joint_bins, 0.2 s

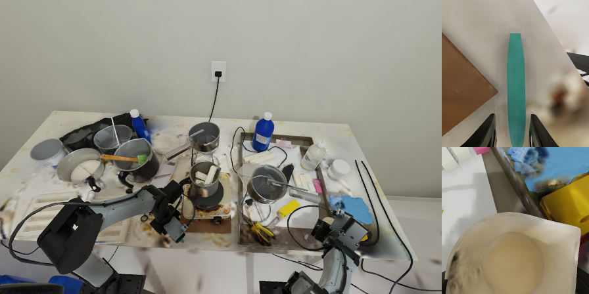R joints -44 56 24 -19 -10 -12, 208 -472 70, 56 -30 -77, -48 -88 -1, 73. L joints -33 96 52 -48 9 94, 202 142 18, -11 -12 -99, -79 61 1, 31. Camera -65 -50 869, 64 1 -77, 4 -100 2

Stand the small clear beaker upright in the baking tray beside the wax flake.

128 128 128 121 127 127 254 128 128 128 127 128 128 78
